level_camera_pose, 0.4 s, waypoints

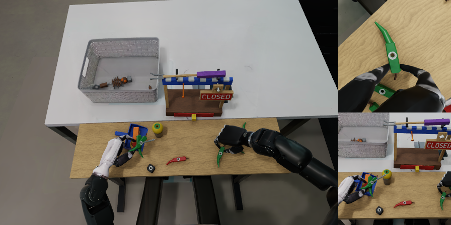R 172 834 255, -12 98 -16, -78 0 62, 16, tips 3 94 165, 2 131 184, -10 96 122, -27 101 119, -48 106 117. L -158 767 260, 79 49 36, -21 -33 92, 15, tips -4 107 162, -3 144 171, 7 109 114, 24 112 115, 42 111 114. Camera 862, -4 89 45, 100 4 0
R543708314488598484422500562016t500500500i500500500m500500500r500500500l500500500 L461692315579549536479467592015t500500500i500500500m500500500r500500500l500500500

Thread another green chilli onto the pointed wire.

R526688314471595493420480557000 L461692315579549536479466592000
